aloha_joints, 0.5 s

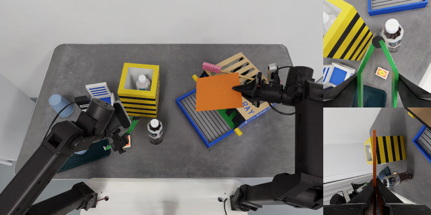R joints -15 89 92 -70 -67 22, 349 -238 320, 39 84 -38, -17 -34 -93, 4. L joints -35 66 76 -68 0 29, 229 149 256, 40 -30 -86, -84 -50 -22, 60. Camera 2 8 893, 43 1 -90, 2 -100 0
[-0.608, 1.151, 1.329, -1.182, 0.001, 0.501, 0.67, -0.264, 1.549, 1.598, -1.230, -1.164, 0.381, 0.04]

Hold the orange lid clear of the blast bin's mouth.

[-0.735, 1.236, 1.217, -1.206, -0.062, 0.544, 0.64, -0.264, 1.549, 1.598, -1.230, -1.164, 0.381, 0.00]
